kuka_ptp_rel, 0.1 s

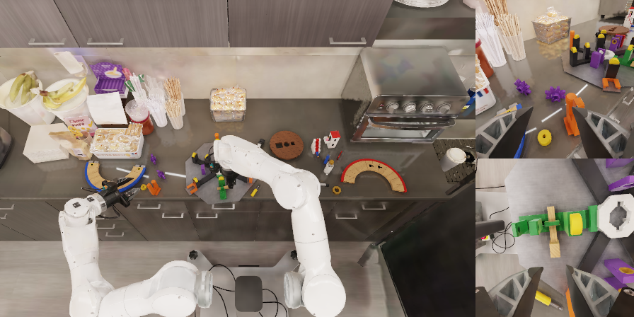R joints -151 99 134 -62 72 41 59, 464 63 86, 2 -3 -100, 100 3 2, 24. L joints 116 -23 -125 -80 -42 12 -64, 435 467 124, 72 -53 -45, -63 -77 -8, 45. Camera -111 26 1234, 51 1 -86, 1 -100 -1

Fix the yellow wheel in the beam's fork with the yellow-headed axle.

R: PTP_REL {A1 0.57, A2 -2.11, A3 1.00, A4 -3.30, A5 2.74, A6 4.29, A7 -5.00}
R: GRIP(23.4)
L: PTP_REL {A1 1.12, A2 -3.57, A3 -0.57, A4 -1.49, A5 0.53, A6 -0.88, A7 2.99}
L: GRIP(43.6)
